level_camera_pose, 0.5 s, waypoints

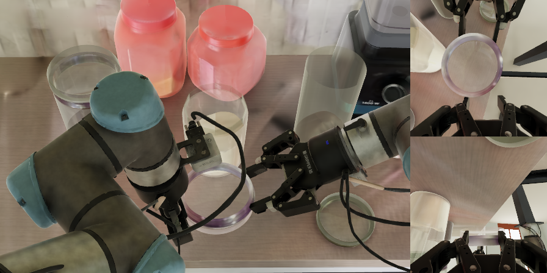R 71 757 471, -85 51 -13, 14 0 -99, 61. L -47 767 422, 15 99 5, 31 0 -95, 59. Camera 861, -1 79 61, 100 1 0
R518689368415551487514500401061 L488692355515599505531500405059

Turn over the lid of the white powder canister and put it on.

R517682368403520485516500401060 L489683355516599506532500405060
